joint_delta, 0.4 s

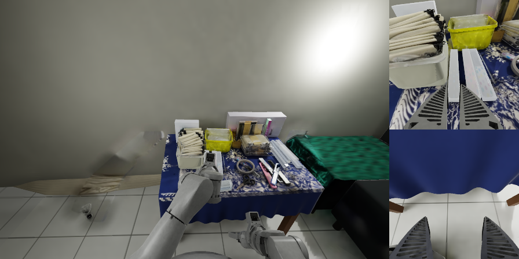R joints -68 1 0 -102 0 -55 1, 417 -217 -217, 49 2 -87, 0 -100 -3, 119. L joints 41 -5 34 -99 -26 55 45, 608 -41 26, 77 -4 -64, -12 -99 -8, 27. Base. Camera 41 26 633, 85 -1 -53, -2 -100 0

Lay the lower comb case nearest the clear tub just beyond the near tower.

L507506486419478576507493 B500500500
